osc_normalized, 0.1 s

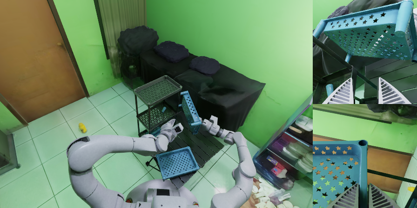R 692 -175 230, 49 87 6, 20 -4 -98, 13. L 522 -54 342, 80 -34 -49, -59 -58 -56, 39. Camera -125 59 1187, 70 2 -72, 5 -100 2

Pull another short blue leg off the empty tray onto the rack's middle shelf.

[0.000, 0.000, 0.000, 0.000, 0.000, 0.000, 1.00, -0.012, -0.032, 0.009, -0.025, -0.011, -0.052, 0.31]
